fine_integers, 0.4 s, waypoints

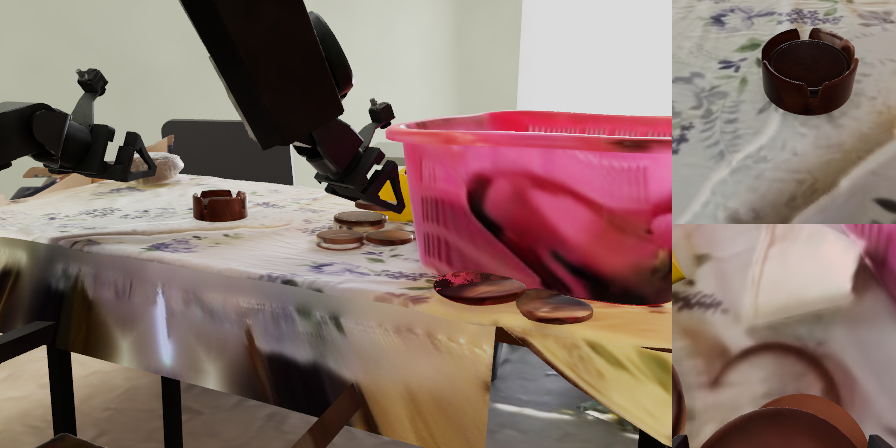R 629 -90 55, 66 -33 -68, -43 -90 2, 63. L 438 227 107, 92 1 -40, 1 -100 -1, 100. Camera -320 -555 250, 85 49 -21, 50 -87 0
62912,-9013,5517,26461,-5910,11522,6317,43780,22749,10709,-26158,-63,-17208,9951

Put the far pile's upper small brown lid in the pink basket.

61856,-7204,16335,27295,-4340,11972,2228,43778,22749,10705,-26160,-63,-17205,9928
